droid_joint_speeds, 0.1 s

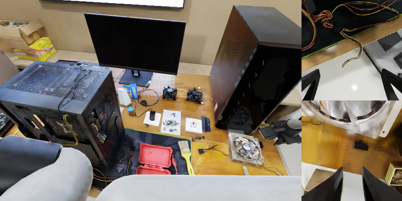R joints -15 73 -30 -78 -23 -17 -53, 406 -500 77, 3 0 -100, 99 11 3, 27. L joints 26 125 -47 -119 49 -35 1, 184 398 92, 42 -29 -86, -57 -82 0, 88. Torso joints 720. Base. Camera 64 57 689, 70 0 -72, 1 -100 0

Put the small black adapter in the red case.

[0.01, -0.19, 0.23, 0.34, -0.59, -0.76, 0.15, 0.71, 0.00, 0.00, 0.00, 0.00, 0.00, 0.00, 0.00, 0.00, 0.000, 0.000, 0.000, 0.00]
